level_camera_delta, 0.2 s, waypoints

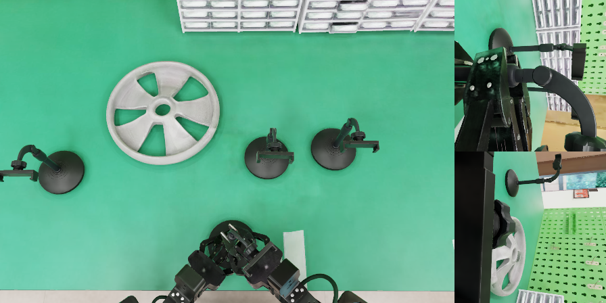R -3 819 134, -69 18 70, 71 0 70, 16. L 6 873 136, 64 19 75, 76 1 -65, 16. Camera 947, -1 93 36, 100 1 0

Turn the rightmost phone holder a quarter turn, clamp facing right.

R501497501501467500484 L501494500501467499484
